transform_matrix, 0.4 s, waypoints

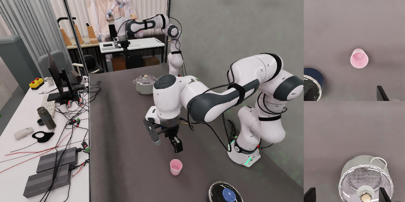R 535 -504 433, -13 5 -99, 1 -100 -5, 89. L 555 508 389, -16 -1 -99, 5 -100 0, 88. Camera 778 856 950, -27 -75 -61, -94 34 0
right matrix: 0.991 0.012 -0.130 0.535 0.018 -0.999 0.045 -0.504 -0.129 -0.047 -0.991 0.433; gripper: 0.089
left matrix: 0.985 0.046 -0.165 0.555 0.045 -0.999 -0.011 0.508 -0.165 0.004 -0.986 0.389; gripper: 0.088

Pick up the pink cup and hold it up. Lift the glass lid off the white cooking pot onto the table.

right matrix: 0.964 -0.230 -0.136 0.439 -0.224 -0.973 0.059 -0.530 -0.146 -0.027 -0.989 0.371
left matrix: 0.795 0.512 -0.326 0.544 0.430 -0.854 -0.294 0.541 -0.429 0.094 -0.898 0.282
